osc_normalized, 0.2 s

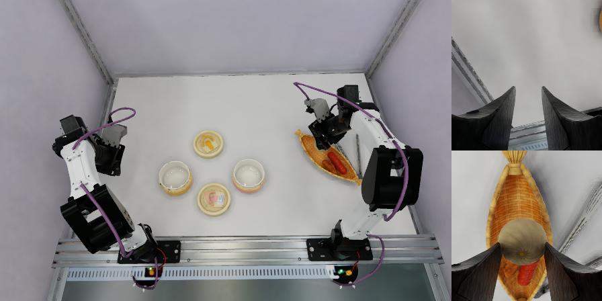R 354 -295 86, 31 27 -91, 65 -76 0, 49. L 241 421 121, 33 -13 -93, -35 -94 1, 30. Camera -172 36 968, 49 2 -87, -1 -100 -2

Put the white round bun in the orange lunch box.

[-0.045, 0.275, 0.110, 0.025, -0.028, 0.055, 0.09, 0.000, 0.000, 0.000, 0.000, 0.000, 0.000, 0.34]
